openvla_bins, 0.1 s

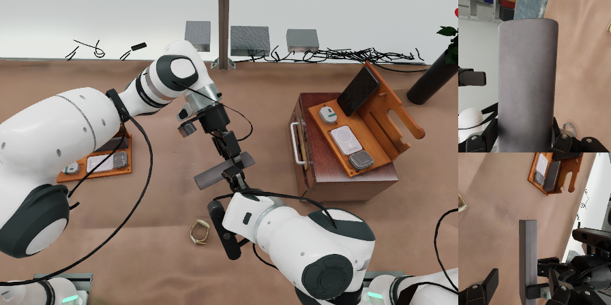R 4 79 688, -37 -25 89, -33 -87 -38, 65. L 19 39 773, 42 90 12, -27 0 96, 65. Camera 1021, 2 -45 -89

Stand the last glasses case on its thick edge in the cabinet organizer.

127 128 129 129 128 128 188 128 128 128 128 128 128 72
